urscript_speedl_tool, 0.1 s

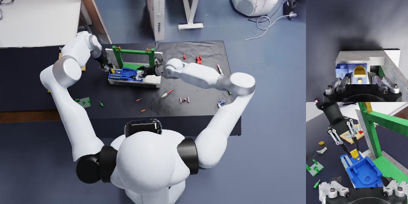R -134 1024 563, -81 55 21, 44 34 83, 89. L -288 1063 607, 25 97 -2, 8 -1 100, 35. Camera 1167, -1 94 34, 100 1 0

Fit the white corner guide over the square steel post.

speedl(in_tool([0.000, 0.000, 0.000, 0.00, 0.00, 0.00]), a=5) # right
rq_move(0) # right
speedl(in_tool([0.004, 0.006, -0.023, -0.03, 0.00, -0.02]), a=5) # left
rq_move(155) # left
